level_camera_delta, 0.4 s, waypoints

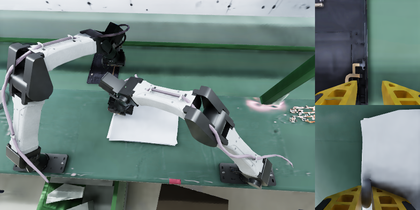R -189 627 258, -45 89 4, 88 45 -11, 8. L -208 620 525, 1 92 40, 100 2 -5, 25. Camera 653, -1 91 41, 100 1 0

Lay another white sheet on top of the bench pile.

R494491501502500503492 L500500500500500500501
